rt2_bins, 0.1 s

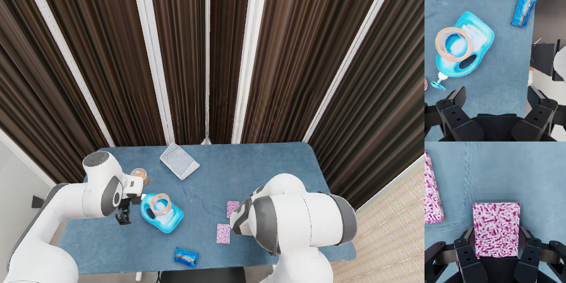R 344 -268 18, 0 0 -100, -23 -97 0, 59. L 318 255 298, -4 -1 -100, -100 -2 4, 85. Camera -42 -60 1115, 65 -1 -76, -4 -100 -1

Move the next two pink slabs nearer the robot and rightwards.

0 128 128 128 128 128 128 115 128 128 128 128 128 128 0
